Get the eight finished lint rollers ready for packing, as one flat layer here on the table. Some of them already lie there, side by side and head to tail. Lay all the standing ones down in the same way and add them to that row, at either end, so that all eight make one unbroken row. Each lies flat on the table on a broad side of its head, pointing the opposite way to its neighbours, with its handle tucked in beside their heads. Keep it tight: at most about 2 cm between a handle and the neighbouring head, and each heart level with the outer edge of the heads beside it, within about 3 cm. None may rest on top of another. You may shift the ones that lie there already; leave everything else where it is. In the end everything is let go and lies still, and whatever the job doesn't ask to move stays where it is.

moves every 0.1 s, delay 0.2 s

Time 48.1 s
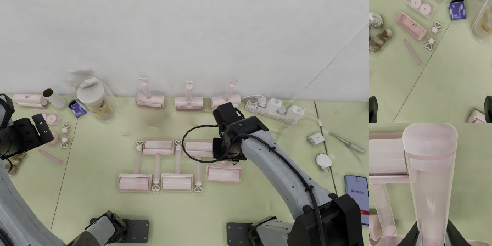C567 R532685296497600502600503498021 L399631293472589537588508548098

R503520474484497501490
R504520474484497501490
R503518475485498501490
R502515476487498501490
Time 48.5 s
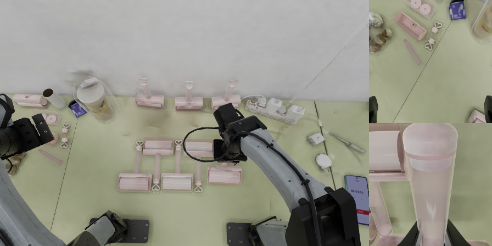C567 R533688294497600497600503499021 L399631293472589537588508548098

R501513477488498501490
R501512478488498501490
R501512479488498501490
R500511479488498501490
